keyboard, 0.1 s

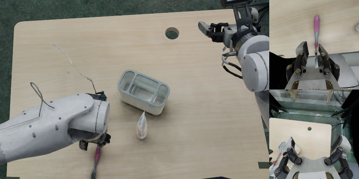R 226 760 462, -19 55 81, 98 2 21, 126. L -120 1019 193, -2 100 -8, 99 1 -14, 34. Camera 1057, 0 94 34, 100 0 0

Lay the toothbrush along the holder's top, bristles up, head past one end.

L> d3 f2 x1
